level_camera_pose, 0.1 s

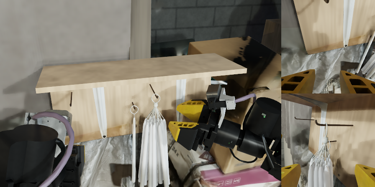R 85 334 538, -93 -18 33, 35 -8 93, 64. L -149 348 440, 6 26 96, 100 1 -7, 29. Camera 478, 0 45 89, 100 0 0
R521583385407482533535492593064 L463587360506526596600501493029

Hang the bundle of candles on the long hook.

R525589381406491532532493594065 L463587360506526596600501493030
